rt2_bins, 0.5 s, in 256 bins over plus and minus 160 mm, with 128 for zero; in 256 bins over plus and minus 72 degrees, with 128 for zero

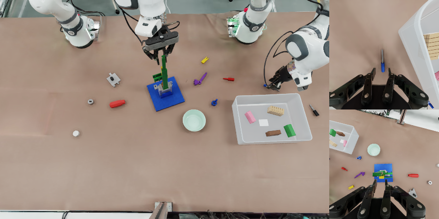R 373 7 299, 24 8 -97, 34 -94 0, 27. L 358 595 36, -10 -18 -98, 89 -46 -1, 41. Camera 871 50 1022, -35 -4 -94, 0 100 -4

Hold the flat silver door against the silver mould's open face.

0 128 128 128 128 128 128 176 124 114 148 137 123 127 107
